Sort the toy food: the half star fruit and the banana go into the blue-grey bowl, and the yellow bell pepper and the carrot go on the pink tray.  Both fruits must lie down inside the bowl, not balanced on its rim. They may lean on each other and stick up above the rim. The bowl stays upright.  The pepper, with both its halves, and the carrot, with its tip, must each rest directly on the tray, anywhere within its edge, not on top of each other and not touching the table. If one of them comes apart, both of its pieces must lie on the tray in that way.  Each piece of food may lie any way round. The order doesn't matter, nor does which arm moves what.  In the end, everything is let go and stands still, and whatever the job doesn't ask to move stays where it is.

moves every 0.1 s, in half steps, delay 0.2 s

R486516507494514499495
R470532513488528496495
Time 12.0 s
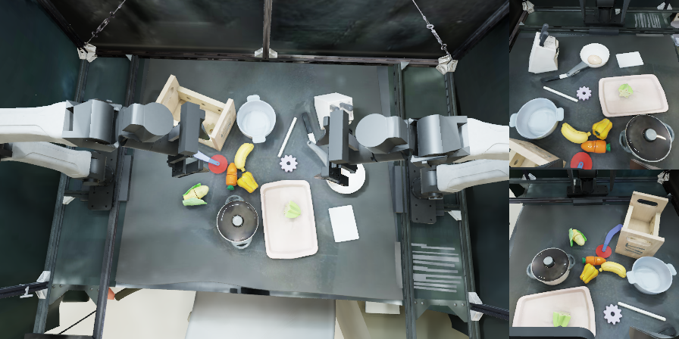C576 R535677297423563508511500599073 L474676299575566501502500400074

R457546519482540495490
R452558522480548492490
R454554524478552493490
R455546526478554496500
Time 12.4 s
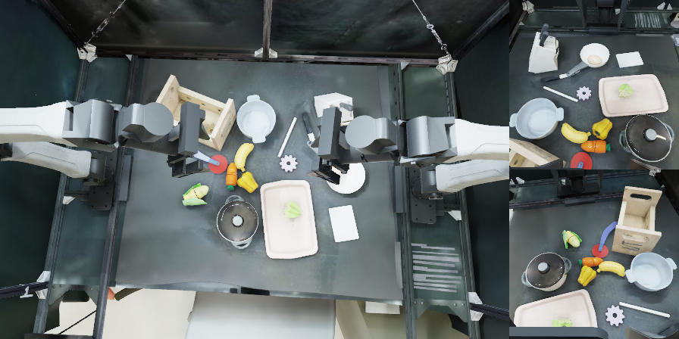C576 R531682298426566514524506597053 L474676299575566501502500400074

R452540525477554498500
R450540526477554498500
R452544525477554498500
R455548526478556496500
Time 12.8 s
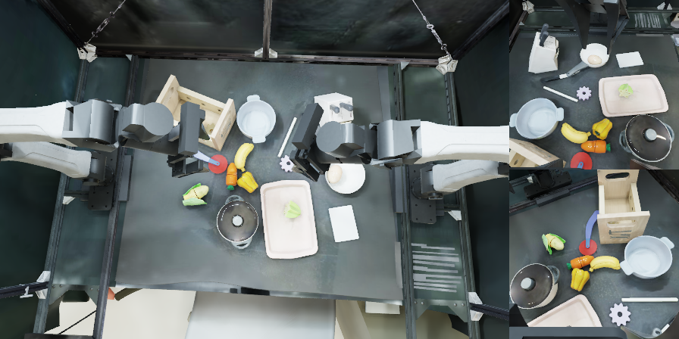C576 R524690300433571524546515587054 L474676299575566501502500400074

R457550529478558496500
R459550528477558494500
R464552529477556491500
R470556527476556490500
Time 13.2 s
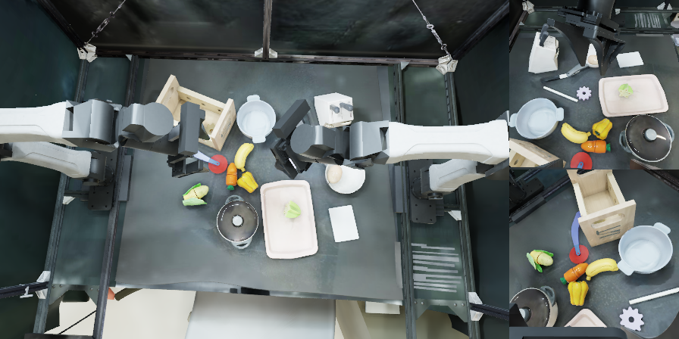C576 R516696303441574531566523571054 L474676299575566501502500400074

R475560527478556488500
R477564527477556487500
R479566526477556484500
R479566526477556484500
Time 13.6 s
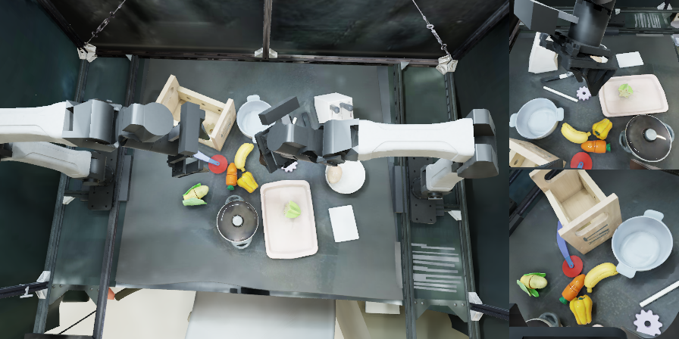C576 R508702305450579536582529550054 L474676299575566501502500400074

R481566525477556484500
R482568524477556484500
R484568523477556484500
R484570523476556482500
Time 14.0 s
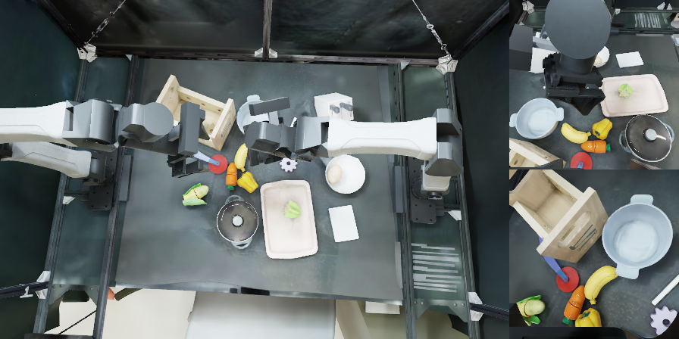C576 R501709308462584538592531525054 L474676299575566501502500400074

R488568522476552482500
R493564519479548483500
R503558512479540483500
R509552506482534483500
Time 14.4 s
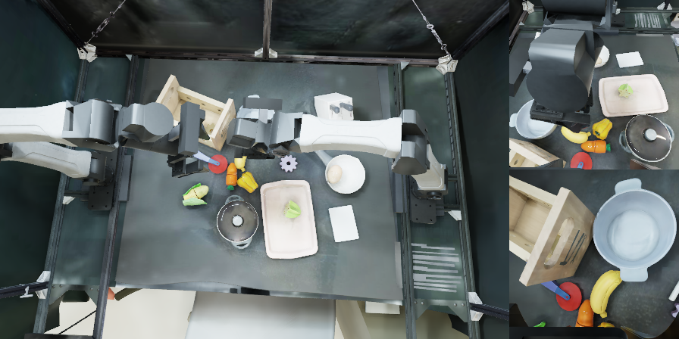C576 R493715312473589537595530499054 L474676299575566501502500400074

R509546503484526484500
R511544502485522486500
R511544502488520486500
R512544504488518486500
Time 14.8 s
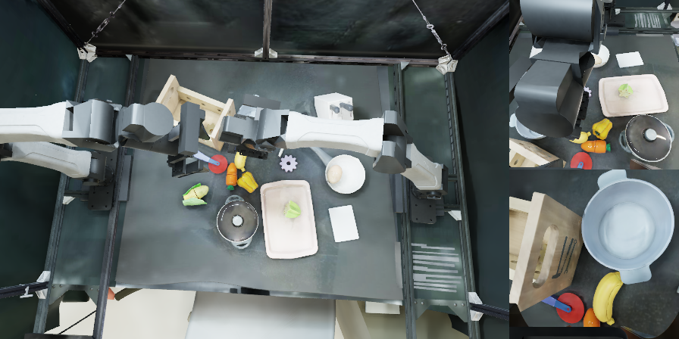C576 R491718313479592535595528484054 L474676299575566501502500400074

R511544505488518486500
R508544504488516486500
R514540503491512487500
R517536500494508487500
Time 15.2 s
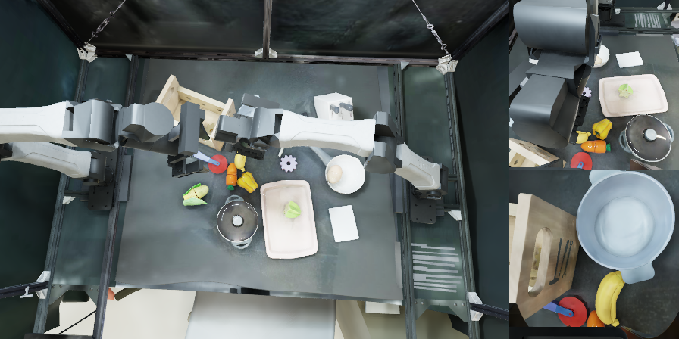C576 R489720313482593533594526476054 L474676299575566501502500400074

R522532500494506487500
R521532498494504487500
R519530499495504489500
R517530500497504488500
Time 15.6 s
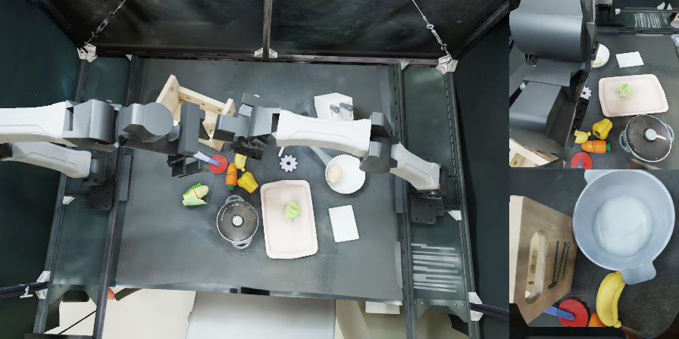C576 R489721313484593532593525474054 L474676299575566501502500400074

R516528502498502489500
R513522501497502492500
R507510500
hold
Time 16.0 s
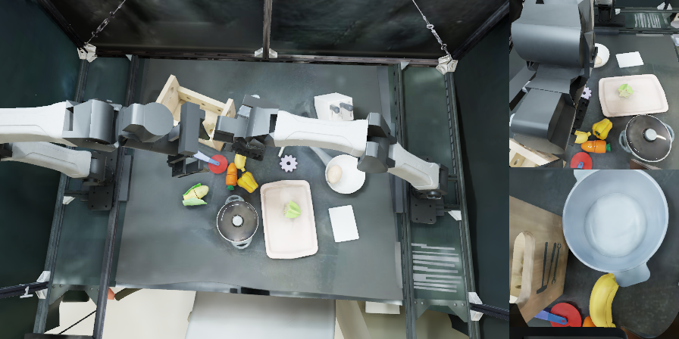C576 R491725313488595531594520472054 L474676299575566501502500400074

hold
hold
hold
hold
R497496499
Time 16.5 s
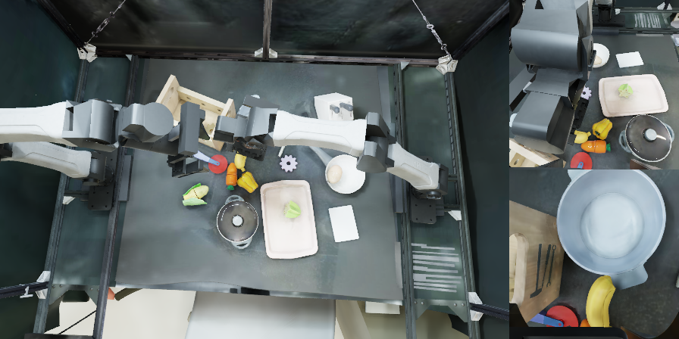C576 R491725313489595530594520472054 L474676299575566501502500400074

R497494499
R497494499
R493520504500498500500
R490542507502496499500
R490548507
R490560507499496496500
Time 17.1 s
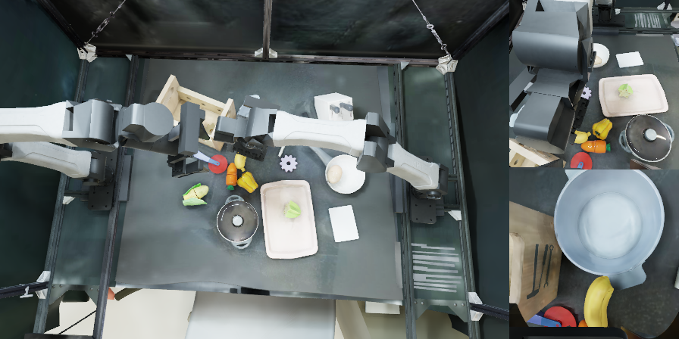C576 R491727313489595530594520472054 L474676299575566501502500400074

R490562507499496496500
R488558508
R488538508
R488530508502496499500
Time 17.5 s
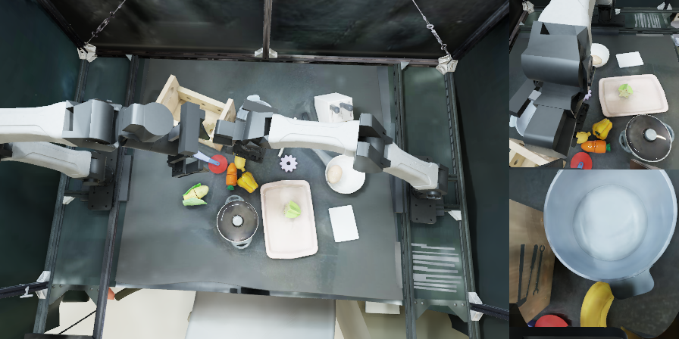C576 R491734314492595529594517472054 L474676299575566501502500400074

R490530507
R492534506
R492530506
R487524506500496500500
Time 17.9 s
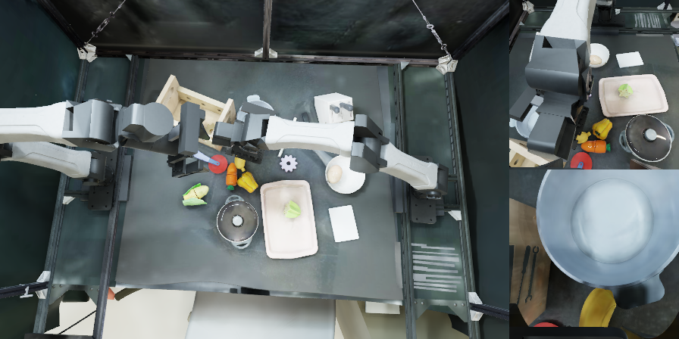C576 R491737314493595529595516472054 L474676299575566501502500400074

R487526506
R489528505
R492522506502496499495
R490512507503498501495
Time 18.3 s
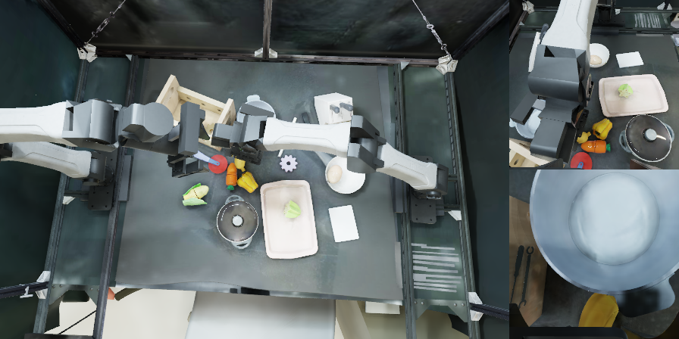C576 R490740314493596529595515472054 L474676299575566501502500400074

R490512507503498501490
R492510506503498501490
R494512506502498499490
R494510506503498501490
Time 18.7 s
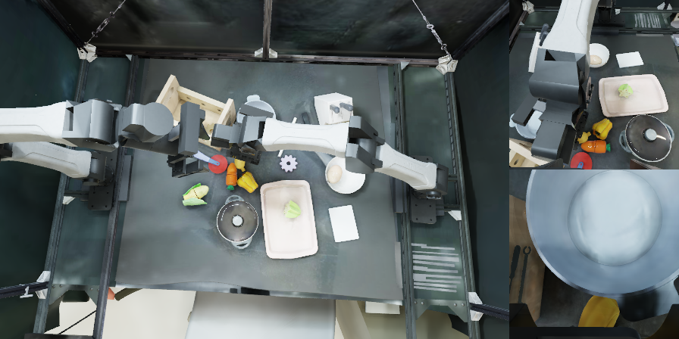C576 R490740314493596529595515472034 L474676299575566501502500400074

R494510506502498499490
R498510504502498499490
R499510506502498499490
R505510504501500497495
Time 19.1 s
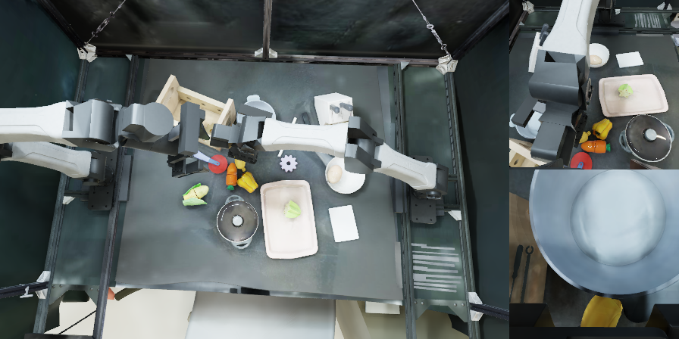C576 R488740314492595529595516473030 L474676299575566501502500400074

R504510502501500497490
R504510502501500497495
R504508502501500497495
R504508502501500497495
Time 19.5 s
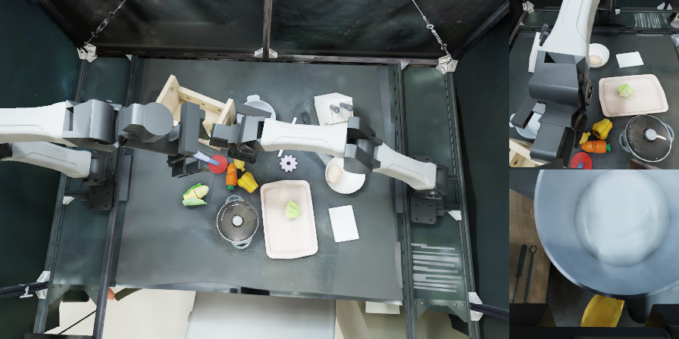C576 R488740314492595529595516473029 L474676299575566501502500400074

R504508502501500497505
R504508502
R504508502
R506508501
R506508501
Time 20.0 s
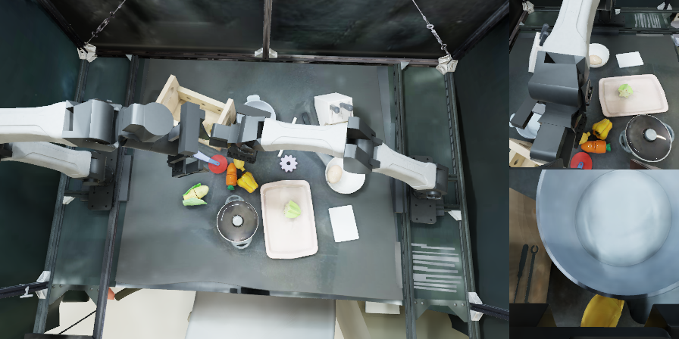C576 R488740314492595529595517473029 L474676299575566501502500400074

R506508501
R506508501
R506508501
R506508501
R506508501
R506508501
R506508501
R506492501500500500500
R506478501501500502500
R506452501502500506500
R506428501502500511500
R504388502504500517500
R504350502505498521500
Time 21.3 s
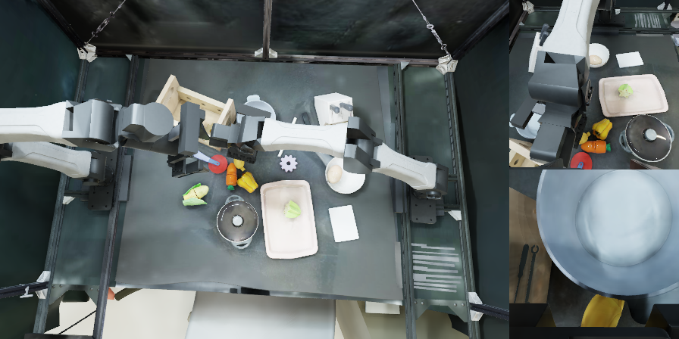C576 R488740314491595529595517473029 L474676299575566501502500400074

R496352501504498524500
R493322507506496530500
R492348503503496527500
R501340509505496525500
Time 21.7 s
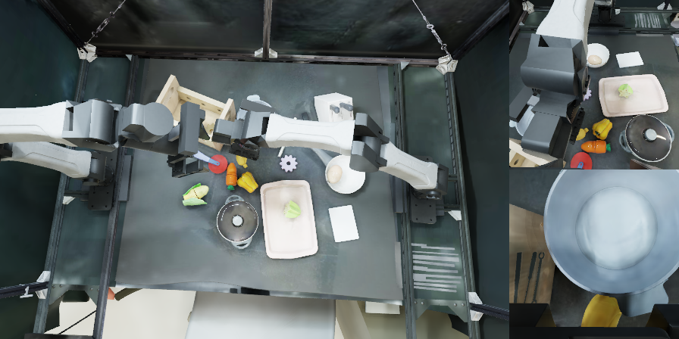C576 R489731316488594531594520473030 L474676299575566501502500400074

R509332528505496525500
R507348522504496524500
R510328537505496525500
R506348520504496524500
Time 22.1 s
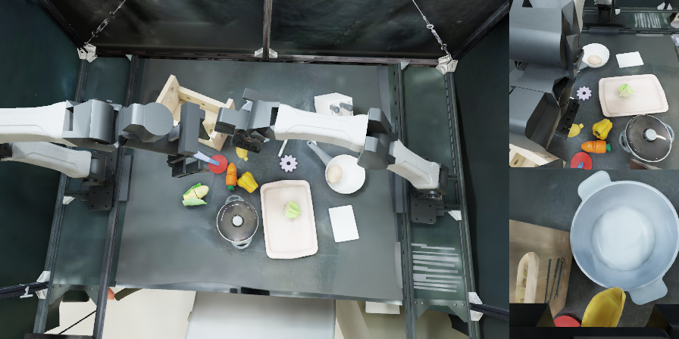C576 R491722321485593533594524474030 L474676299575566501502500400074

R513374530505494521500
R525406541504492517500
R531422542502492513500
R523448545502494513500
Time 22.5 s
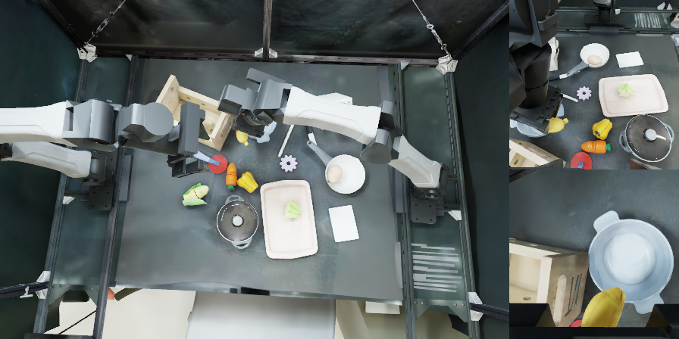C576 R493713328483592535593527474030 L474676299575566501502500400074

R509462535500492514500
R500472522500490514500
R487458506500490517500
R482456502500490517500
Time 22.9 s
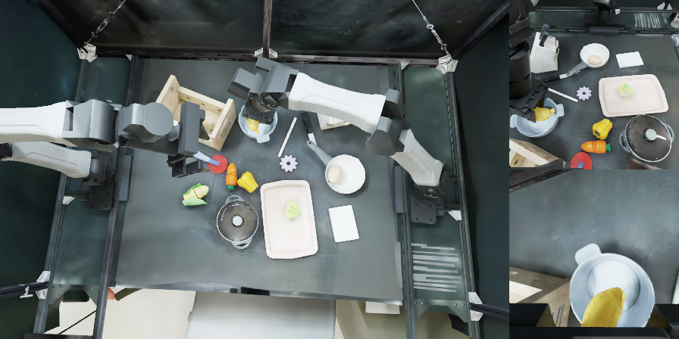C576 R500719338489593534594521473030 L474676299575566501502500400074

R482458502498492516500
R487468502498494511500
R489476502497494509500
R488478501496494508500
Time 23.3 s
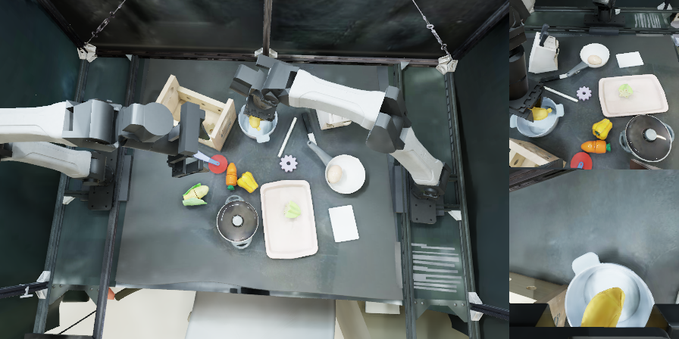C576 R500721340488593534594521475030 L474676299575566501502500400074

R484474498497494509500
R483466497498496511500
R483460497498496511500
R483458497498496511500
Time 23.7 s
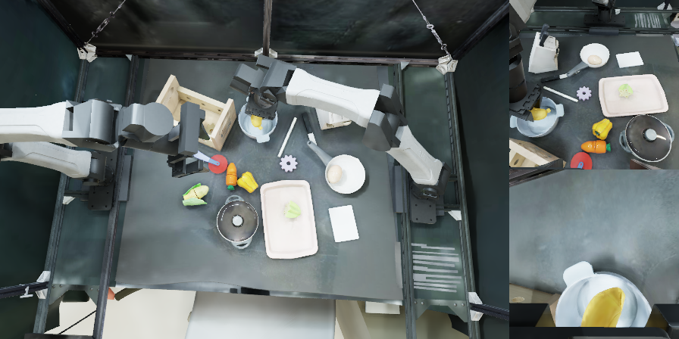C576 R502726342491594532595517475030 L474676299575566501502500400074

R483458497498496511500
R487456492498496511500
R488454489498496511500
R485450486498496511500
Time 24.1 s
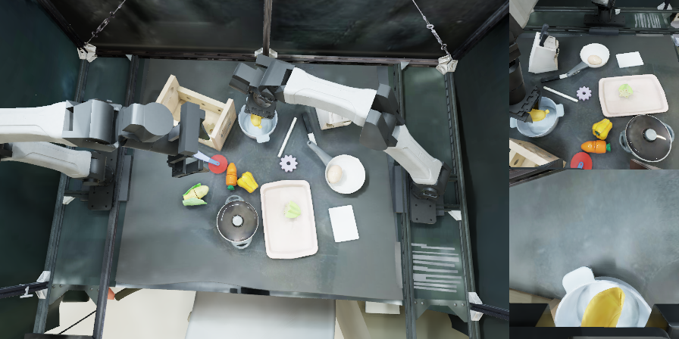C576 R501727344492594532595517475030 L474676299575566501502500400074

R485450486498496511500
R485450486498496511500
R484450487499496513500
R485452488499496513500
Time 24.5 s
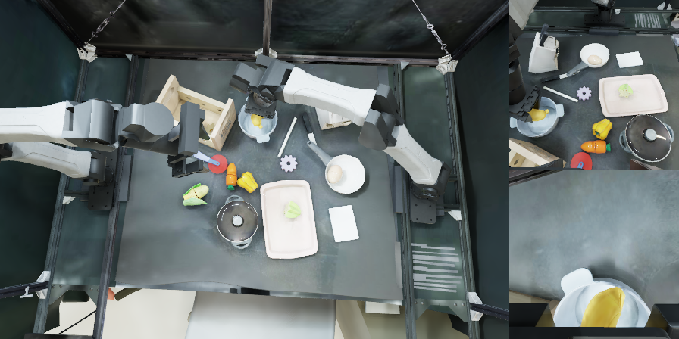C576 R501727344492594532595517475030 L474676299575566501502500400074

R489456491500496510500
R491458494501498509500
R492460498503498508500
R496468501503500508500
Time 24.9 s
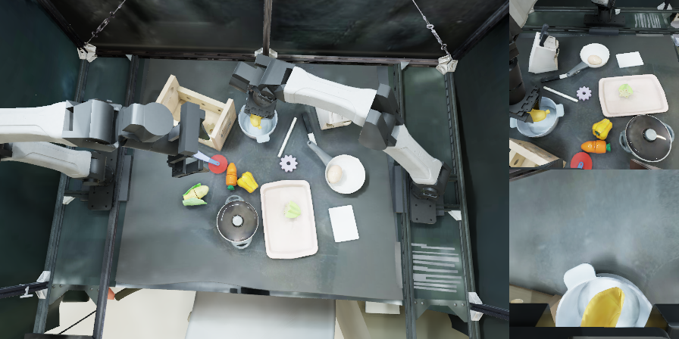C576 R500725343489595530595518476030 L474676299575566501502500400074

R498482501
hold
R502514499
R502524499
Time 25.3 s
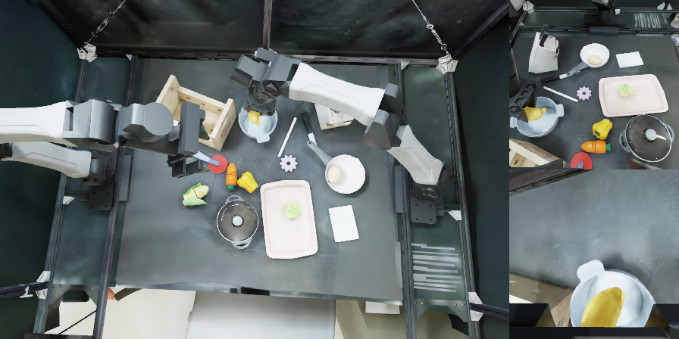C576 R499718343485594531594523477030 L474676299575566501502500400074

R503522501
R503520501
R500516500
R498512501
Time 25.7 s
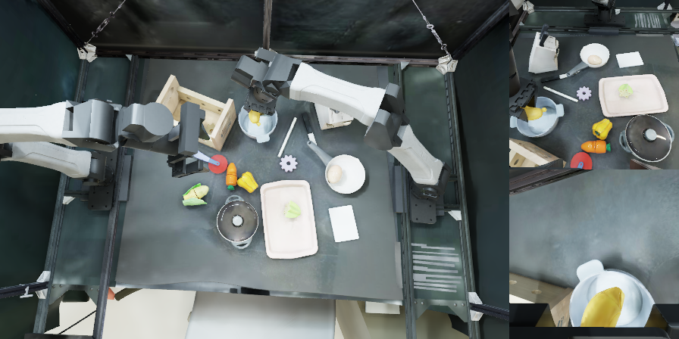C576 R500720343485594531595522477030 L474676299575566501502500400074

R498510501
R500510500
R500510500
R502510499
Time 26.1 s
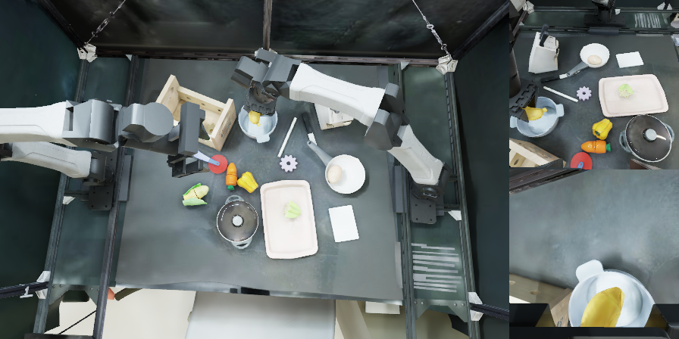C576 R500720343485594531595523477030 L474676299575566501502500400074

R502508499
R502508499
R500538500498500494500
R500560500497500492500
R500560500497500492500
R498556501498500494500
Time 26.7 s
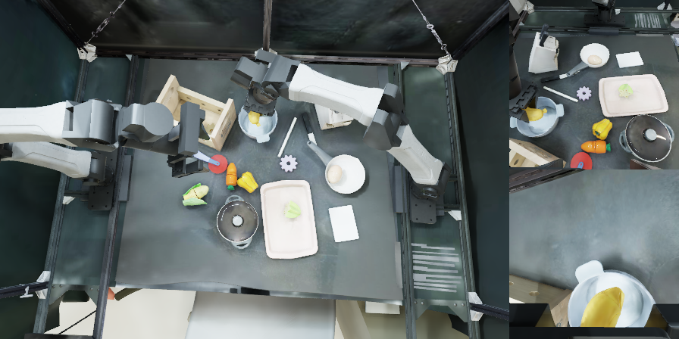C576 R499723343486594531595521477030 L474676299575566501502500400074

R492540503
R487530506501500502500
R489520505
R491520504500500500500
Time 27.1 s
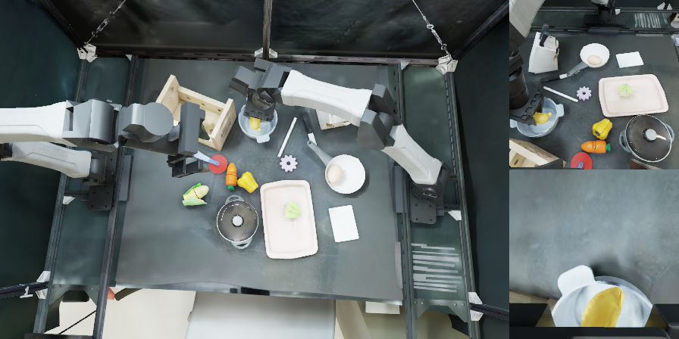C576 R500732343490595529596517476030 L474676299575566501502500400074

R491516504
R491512504
R488506503
R485502506502500503500
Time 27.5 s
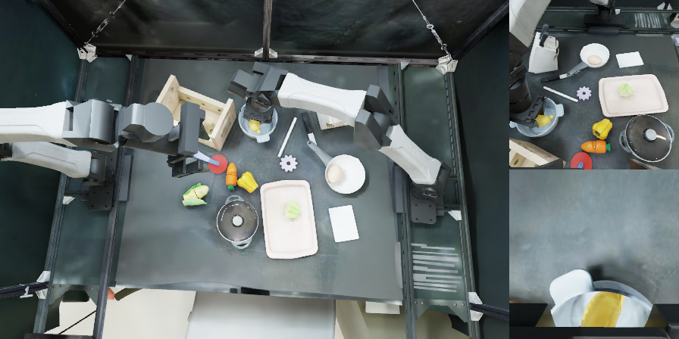C576 R500737343492596528596514476030 L474676299575566501502500400074

R485502506
R486506505
R489500502501500502514
R489494502502500503514
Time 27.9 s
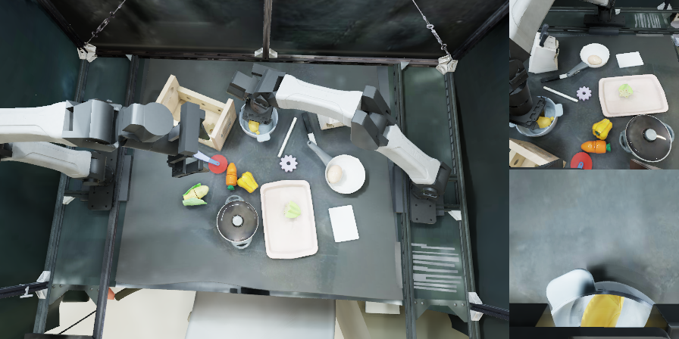C576 R499740343493596528596514476030 L474676299575566501502500400074

R489494502502500503510
R494496502
R494496502
R494494502
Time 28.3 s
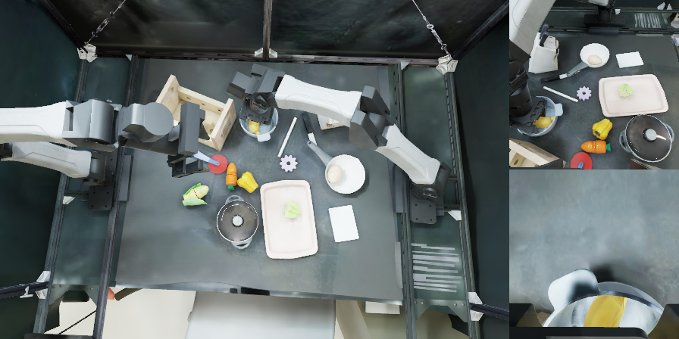C576 R499739343492596528596515476042 L474676299575566501502500400074

R494494502
R494494502
R496494501
R498494501
hold
